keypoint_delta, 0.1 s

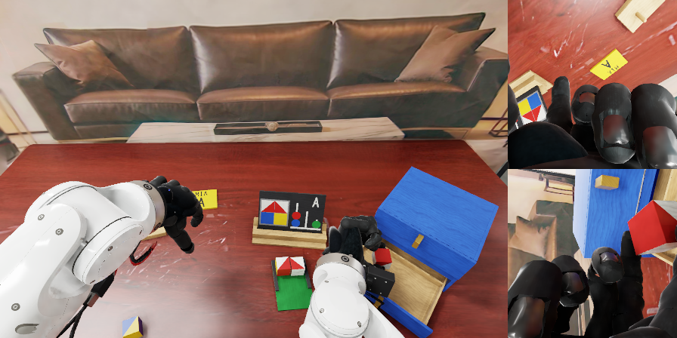R 262 517 295, 82 57 -6, -22 22 -95, 29, tips -55 -134 168, -26 -168 161, -30 -151 102, -14 -149 95, -3 -130 70. L -133 462 307, 17 98 -12, 3 12 99, 49, tips -38 127 203, -19 177 195, -1 133 118, 2 131 100, 14 126 83. Camera 616, 0 68 73, 100 0 0

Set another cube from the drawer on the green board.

R469498483501492499516483538i500499500r500500500 L522477525497503491486495484t501501500m500500500l500500500
